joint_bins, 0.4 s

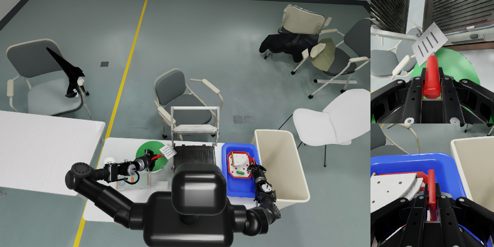R joints 16 -19 70 27 49 18 -21, 457 -449 89, 90 3 -43, 0 -100 -6, 11. L joints -90 62 31 -119 -41 17 -8, 371 216 252, 60 -36 -71, -79 -16 -59, 21. Camera -135 25 1423, 55 2 -84, 7 -100 2

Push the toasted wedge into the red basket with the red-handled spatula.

141 136 128 97 128 140 115 0 140 146 137 138 136 107 122 0
